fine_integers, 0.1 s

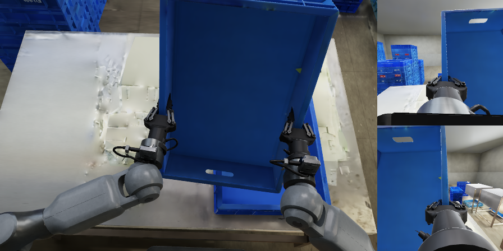R 578 -248 410, 97 -10 -21, -11 -99 0, 15. L 616 128 409, 99 -12 -10, -12 -99 0, 16. Camera 110 47 1243, 44 1 -90, 3 -100 0
57796,-24820,41030,23903,-1234,19252,1489,61571,12777,40891,22639,-1421,20523,1583

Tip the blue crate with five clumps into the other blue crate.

58348,-21206,40780,24721,-1140,18501,0,61497,16531,40632,23505,-1150,19836,0
